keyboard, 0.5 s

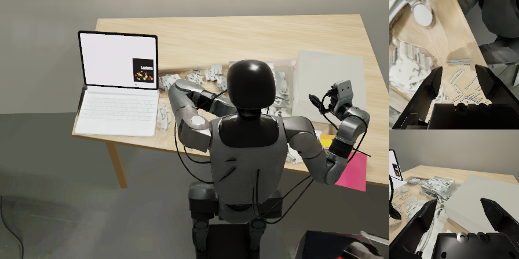R 415 1055 846, -40 28 87, 91 5 40, 82. L 142 1208 749, 11 99 -11, -69 0 -72, 58. Camera 1236, 0 83 55, 100 0 0

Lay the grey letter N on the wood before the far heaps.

L> a50 r7 w26 e19 x1
